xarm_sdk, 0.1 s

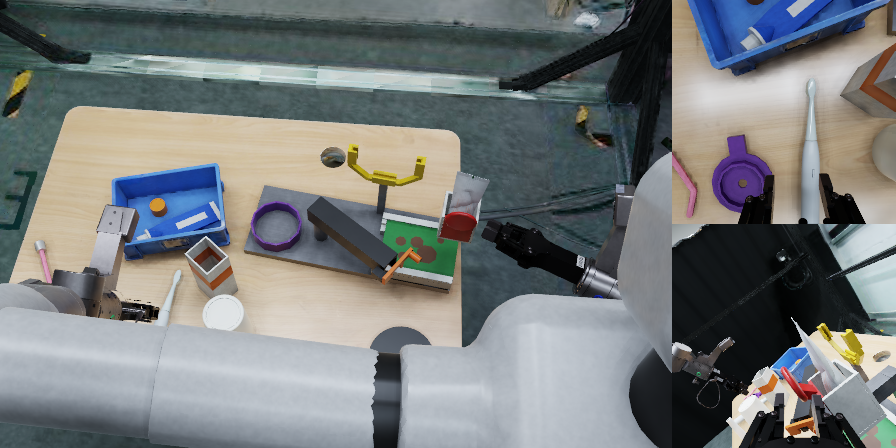R 367 37 218, 39 92 5, 75 -28 -59, 25. L 250 574 88, 37 -2 -93, -7 -100 0, 41. Camera -147 225 1115, 49 4 -87, 8 -100 0
right.set_servo_cartesian([366.9, 37.0, 217.9, -85.2, -53.4, -26.6])
right.set_gripper_position(307)
left.set_servo_cartesian([249.9, 574.4, 87.6, -179.7, -21.5, -3.8])
left.set_gripper_position(498)

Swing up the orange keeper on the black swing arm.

right.set_servo_cartesian([360.6, 41.5, 204.1, -85.7, -47.1, -27.7])
right.set_gripper_position(318)
left.set_servo_cartesian([209.2, 570.5, 79.0, -179.8, -19.3, -5.9])
left.set_gripper_position(561)
